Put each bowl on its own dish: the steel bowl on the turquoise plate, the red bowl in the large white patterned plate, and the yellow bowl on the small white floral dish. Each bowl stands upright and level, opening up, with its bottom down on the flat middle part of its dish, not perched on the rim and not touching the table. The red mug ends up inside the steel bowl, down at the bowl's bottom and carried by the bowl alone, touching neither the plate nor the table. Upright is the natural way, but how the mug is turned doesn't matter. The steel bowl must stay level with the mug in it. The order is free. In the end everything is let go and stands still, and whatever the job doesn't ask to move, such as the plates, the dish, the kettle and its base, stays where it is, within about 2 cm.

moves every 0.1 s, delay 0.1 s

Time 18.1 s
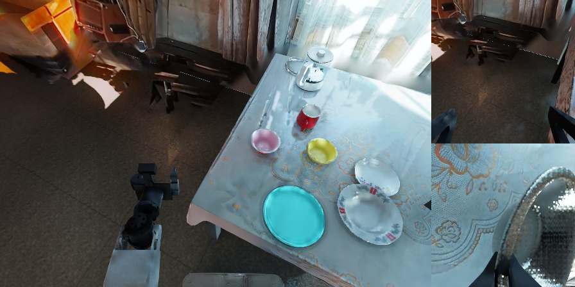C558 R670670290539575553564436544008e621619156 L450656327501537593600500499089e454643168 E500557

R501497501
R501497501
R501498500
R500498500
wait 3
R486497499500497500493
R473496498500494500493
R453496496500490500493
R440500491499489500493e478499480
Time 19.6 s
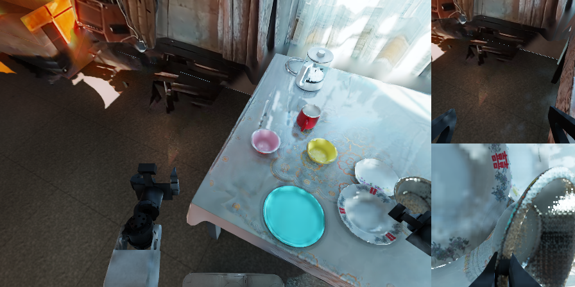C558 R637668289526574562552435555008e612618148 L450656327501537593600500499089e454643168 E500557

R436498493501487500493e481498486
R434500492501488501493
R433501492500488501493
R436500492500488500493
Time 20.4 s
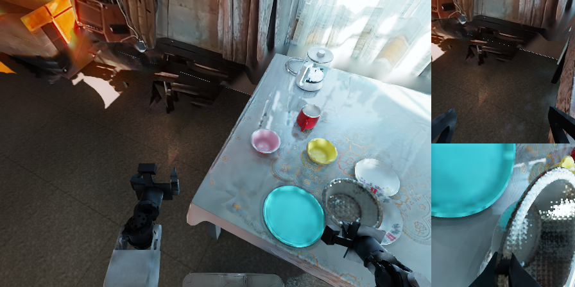C558 R586668285503573568528434569008e607617142 L450656327501537593600500499089e454643168 E500557

R440506497501488500493
R441510498502488499493
R458522500501492500493e503510515
R475533500500495500493e503508514
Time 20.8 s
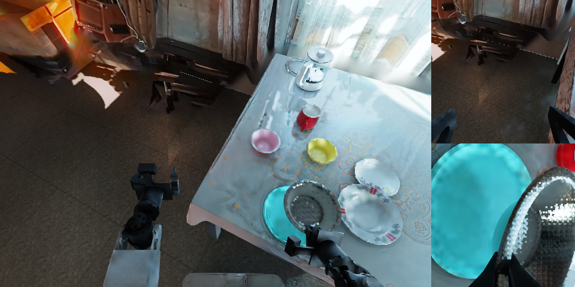C558 R560672284491571569517432572008e606620146 L450656327501537593600500499089e454643168 E500557

R494531500
R499523500
R499510499500500500525
R498503499499500501525e503499503
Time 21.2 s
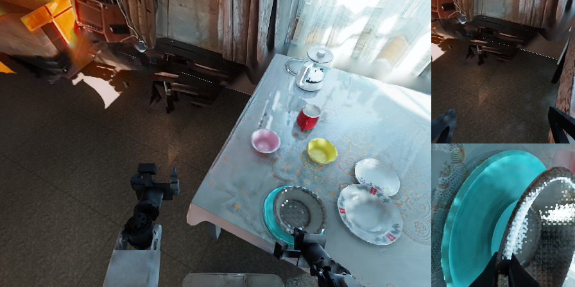C558 R558683284490571569514432572010e606623149 L450656327501537593600500499089e454643168 E500557

R497500499499500501520e504498502
R497500499
R499500498
R499501497
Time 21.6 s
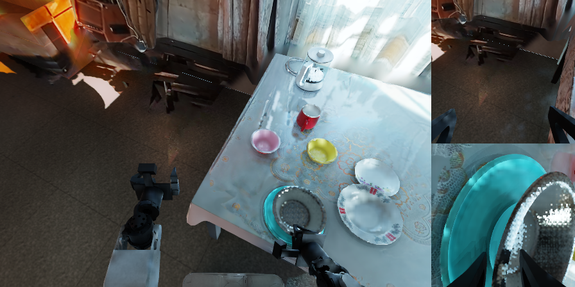C558 R557683284490571570514432572031e607623149 L450656327501537593600500499089e454643168 E500557

R499501498
R499500498
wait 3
R502490490500500500522
R503480481500500500522
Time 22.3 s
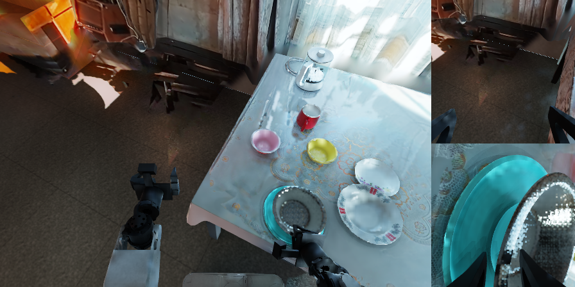C558 R557683284489571570514432572035e607622149 L450656327501537593600500499089e454643168 E500557

R506467472498500501513
R511461470497501502500e530461482
R519461497493504506500e529482505
R525467523489506509500
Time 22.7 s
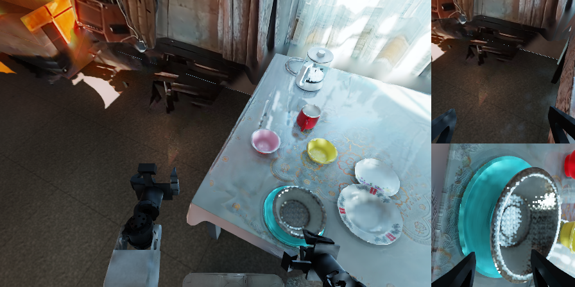C558 R559671275488574566518436575052e613615144 L450656327501537593600500499089e454643168 E500557

R530471547490508509500
R526474552492508510500
R523483548491508510500
R525489547490508510500
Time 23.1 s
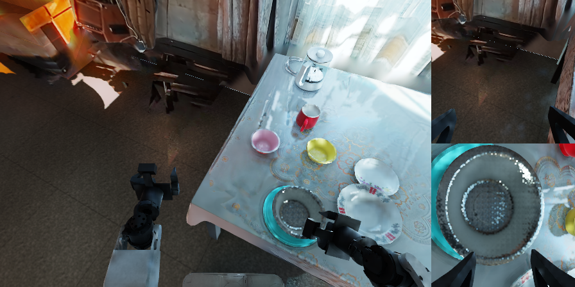C558 R570663288483582555533453582052e618621157 L450656327501537593600500499089e454643168 E500557

R526491548490509510500e497530554
R527492550490509510500e496528556
R527493551489509511500e496525559
R527494552488509512500e497522562
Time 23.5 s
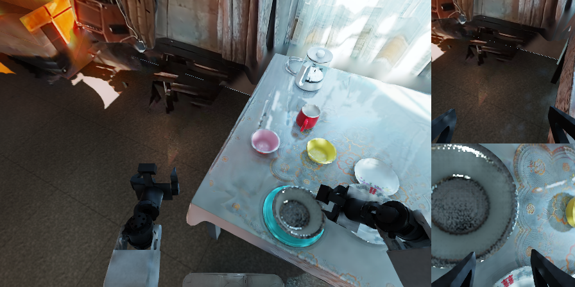C558 R578662302477587544546470583052e619630174 L450656327501537593600500499089e454643168 E500557

R530493554488510512500e498518565
R531493556488510512500e499514567
R531493557487511513500e501510570
R532493558487511513500e504505571
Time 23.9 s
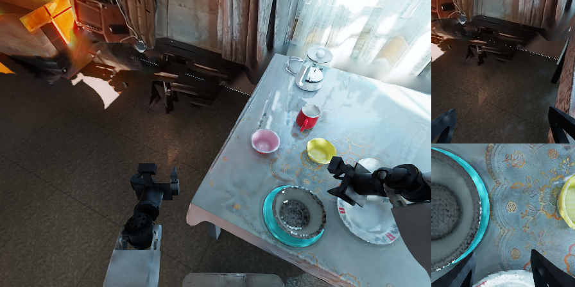C558 R587662316470589534557488582052e619636193 L450656327501537593600500499089e454643168 E500557

R533493559486511513500e507499572
R534493560486511514500e510493573
R536494561486511514500e513487573
R536496561485511514500e513482573
